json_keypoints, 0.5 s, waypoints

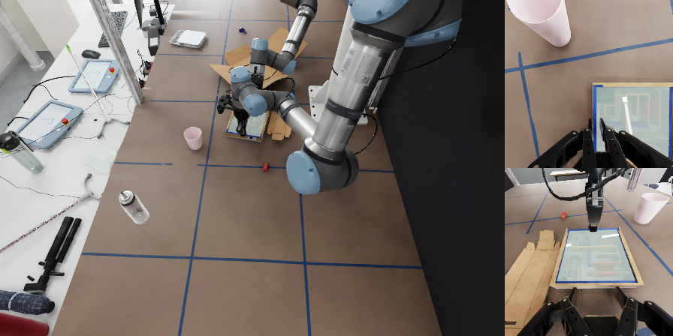R 414 62 13, 11 58 -81, 98 -18 0, 79. L 447 234 42, 0 0 -100, -19 -98 0, 20. Camera 372 1111 1020, 2 -57 -82, -100 -3 -1
{"right": {"points": [401.1, -7.6, 110.0, 365.3, 71.0, 13.0, 463.1, 52.7, 13.0]}, "left": {"points": [447.3, 234.3, 162.0, 443.6, 214.5, 42.1, 451.1, 253.8, 42.0]}}

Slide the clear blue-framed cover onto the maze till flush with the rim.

{"right": {"points": [401.1, -7.4, 110.2, 365.2, 71.3, 13.2, 463.2, 52.8, 13.3]}, "left": {"points": [447.1, 233.9, 189.5, 443.2, 214.0, 69.5, 450.7, 252.9, 69.4]}}
